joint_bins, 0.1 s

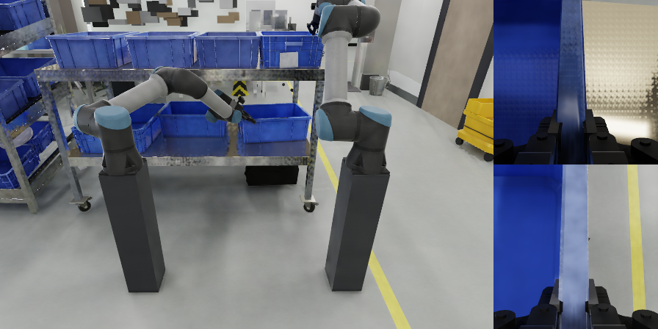R joints -186 -55 46 -116 -86 -5, 862 -422 647, 57 1 -82, 0 -100 -1, 10. L joints -215 -13 51 -169 -127 34, 760 -55 157, 10 -79 -61, -99 -13 1, 10. Camera -1045 -3 758, 89 -1 -45, -1 -100 0

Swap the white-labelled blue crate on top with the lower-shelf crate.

128 128 129 128 128 128 0 126 126 132 123 132 123 0
